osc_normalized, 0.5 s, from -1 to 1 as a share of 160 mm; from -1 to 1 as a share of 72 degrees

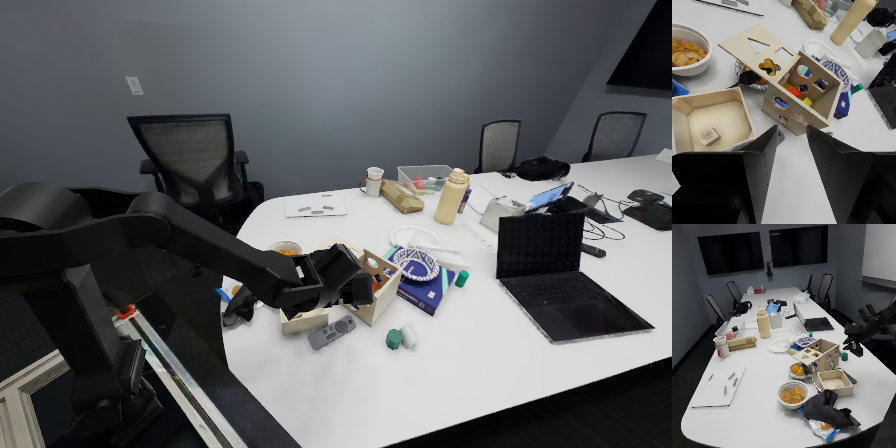R 395 -148 185, 71 8 -70, 41 -85 33, 32. Camera 88 -341 643, 67 46 -59, 59 -81 3

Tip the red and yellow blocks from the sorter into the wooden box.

[0.238, -0.005, -0.391, 0.274, -0.297, -0.301, 0.07]
